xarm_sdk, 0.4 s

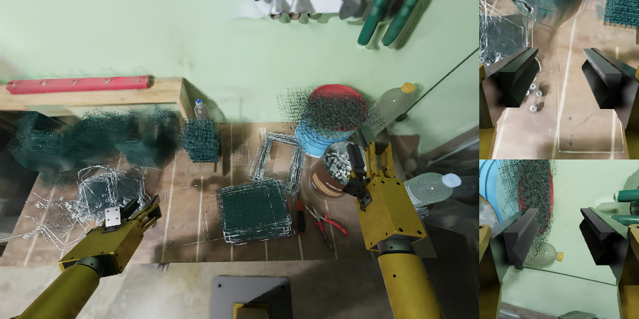R 535 -213 279, 96 -13 -26, 26 0 96, 41. L 421 299 153, 62 11 -78, 18 -98 0, 42. Camera 309 41 663, 42 2 -91, 1 -100 -2
right.set_servo_cartesian([535.1, -212.6, 279.1, 105.2, 2.1, 82.6])
right.set_gripper_position(388)
left.set_servo_cartesian([421.4, 299.1, 153.4, 179.8, -39.1, 10.5])
left.set_gripper_position(396)

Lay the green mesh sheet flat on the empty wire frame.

right.set_servo_cartesian([517.8, -201.3, 264.2, 100.7, 1.8, 77.7])
right.set_gripper_position(407)
left.set_servo_cartesian([420.4, 300.1, 150.7, 179.7, -39.0, 10.6])
left.set_gripper_position(415)
